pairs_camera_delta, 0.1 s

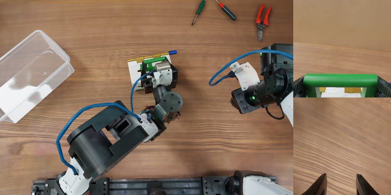R 278 9 669, -8 15 99, 92 -36 13, 32. L 27 -112 718, -21 -92 32, 98 -20 5, 70. Camera 786, 0 -31 -95

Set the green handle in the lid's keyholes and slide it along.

R: position x=+0 y=+0 z=+0 grip=+1 | L: position x=+0 y=+1 z=+5 rotation rx=-0.5 ry=-0.5 rz=+0.1 grip=-7
